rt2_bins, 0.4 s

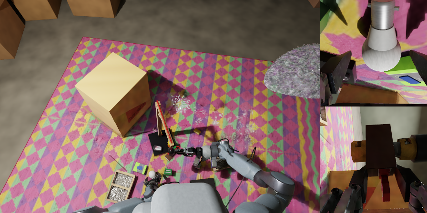R 388 -26 277, 6 100 -2, 0 2 100, 36. L 305 121 33, 60 5 -80, -40 88 -25, 77. Camera 42 43 1476, 48 0 -88, -3 -100 -2

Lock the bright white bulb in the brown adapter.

0 128 128 128 128 128 128 255 133 129 120 128 128 128 59
